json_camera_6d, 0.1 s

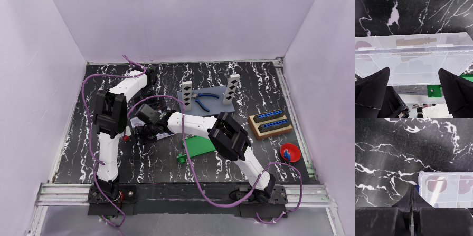R -155 113 976, -62 51 60, -33 -86 39, 0. L -114 -5 1036, 6 60 80, 96 -26 12, 82. Camera 939, -2 -51 -86
{"right": {"position": [-0.155, 0.113, 0.976], "rotation": [-0.713, -0.041, -0.700, -0.331, -0.861, 0.387], "gripper": 0.000}, "left": {"position": [-0.114, -0.005, 1.036], "rotation": [-0.277, -0.760, 0.588, 0.959, -0.258, 0.119], "gripper": 0.082}}

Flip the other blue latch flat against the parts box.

{"right": {"position": [-0.158, 0.102, 0.980], "rotation": [-0.713, -0.042, -0.700, -0.314, -0.873, 0.372], "gripper": 0.000}, "left": {"position": [-0.114, 0.002, 1.041], "rotation": [-0.273, -0.758, 0.593, 0.960, -0.251, 0.121], "gripper": 0.083}}
